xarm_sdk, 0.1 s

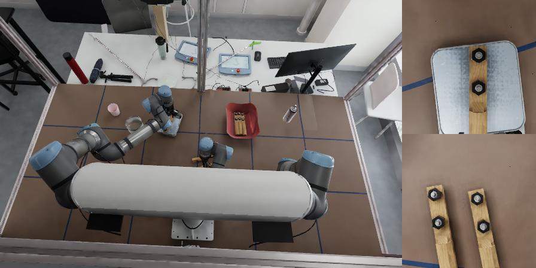R 347 -49 97, 0 2 -100, -99 -11 0, 42. L 683 212 106, 0 0 -100, 33 94 0, 42. Camera -155 -25 1609, 42 0 -91, 4 -100 2
right.set_servo_cartesian([347.0, -48.9, 96.9, -179.8, 1.1, -83.5])
right.set_gripper_position(412)
left.set_servo_cartesian([682.7, 211.7, 106.2, -180.0, 0.2, 160.9])
left.set_gripper_position(409)

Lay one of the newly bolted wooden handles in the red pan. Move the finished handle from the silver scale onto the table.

right.set_servo_cartesian([320.7, -39.2, 74.5, -179.9, -0.6, -70.1])
right.set_gripper_position(404)
left.set_servo_cartesian([682.7, 211.7, 106.1, -180.0, 0.3, 160.9])
left.set_gripper_position(405)
